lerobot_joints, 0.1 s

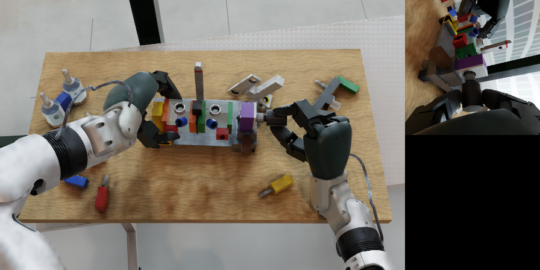R joints -23 -22 16 33 -43 -30 -57, 361 -94 167, 58 79 -18, 34 -3 94, 24, tips -26 62 123, -24 93 121, -53 37 50. L joints -93 52 -109 5 -72 19 31, 365 67 166, -3 -72 -70, 100 -4 1, 53, tips 22 49 121, 24 111 119, 49 35 46. Camera 1 3 803, 46 3 -89, 1 -100 -3
{"right_j1.pos": -23.2, "right_j2.pos": -22.0, "right_j3.pos": 15.7, "right_j4.pos": 33.2, "right_j5.pos": -42.9, "right_j6.pos": -30.5, "right_j7.pos": -56.6, "right_grip.pos": 25, "right_thumb_x.pos": -25.9, "right_thumb_y.pos": 62.0, "right_thumb_z.pos": 123.4, "right_index_x.pos": -23.8, "right_index_y.pos": 93.1, "right_index_z.pos": 120.6, "right_middle_x.pos": -52.5, "right_middle_y.pos": 37.0, "right_middle_z.pos": 50.2, "left_j1.pos": -92.6, "left_j2.pos": 52.2, "left_j3.pos": -108.9, "left_j4.pos": 5.0, "left_j5.pos": -71.9, "left_j6.pos": 19.4, "left_j7.pos": 30.8, "left_grip.pos": 56, "left_thumb_x.pos": 22.2, "left_thumb_y.pos": 49.3, "left_thumb_z.pos": 120.9, "left_index_x.pos": 24.0, "left_index_y.pos": 110.9, "left_index_z.pos": 118.5, "left_middle_x.pos": 49.1, "left_middle_y.pos": 34.7, "left_middle_z.pos": 46.5}

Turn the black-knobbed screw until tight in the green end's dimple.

{"right_j1.pos": -21.2, "right_j2.pos": -22.2, "right_j3.pos": 14.7, "right_j4.pos": 27.9, "right_j5.pos": -39.9, "right_j6.pos": -26.8, "right_j7.pos": -49.6, "right_grip.pos": 15, "right_thumb_x.pos": -26.0, "right_thumb_y.pos": 61.7, "right_thumb_z.pos": 123.4, "right_index_x.pos": -23.9, "right_index_y.pos": 93.6, "right_index_z.pos": 120.7, "right_middle_x.pos": -52.5, "right_middle_y.pos": 37.0, "right_middle_z.pos": 50.2, "left_j1.pos": -92.6, "left_j2.pos": 52.2, "left_j3.pos": -108.9, "left_j4.pos": 5.0, "left_j5.pos": -71.9, "left_j6.pos": 19.4, "left_j7.pos": 30.8, "left_grip.pos": 9, "left_thumb_x.pos": 22.2, "left_thumb_y.pos": 49.4, "left_thumb_z.pos": 120.8, "left_index_x.pos": 24.1, "left_index_y.pos": 111.3, "left_index_z.pos": 118.6, "left_middle_x.pos": 49.1, "left_middle_y.pos": 34.7, "left_middle_z.pos": 46.4}
